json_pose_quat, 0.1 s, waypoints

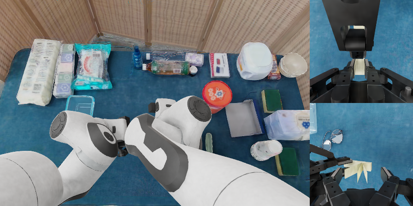R 388 8 110, -4 39 -92, 10 -92 -39, 74. L 380 63 86, 5 -48 -88, -99 -11 0, 17. Camera 243 -12 844, 36 -1 -93, 3 -100 2
{"right": {"position": [0.388, 0.008, 0.110], "rotation": [0.199, -0.979, -0.051, 0.010], "gripper": 0.074}, "left": {"position": [0.380, 0.063, 0.086], "rotation": [0.166, 0.721, -0.646, 0.186], "gripper": 0.017}}

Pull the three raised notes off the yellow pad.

{"right": {"position": [0.386, 0.007, 0.111], "rotation": [0.200, -0.979, -0.044, 0.011]}, "left": {"position": [0.381, 0.063, 0.086], "rotation": [0.167, 0.719, -0.648, 0.186], "gripper": 0.000}}
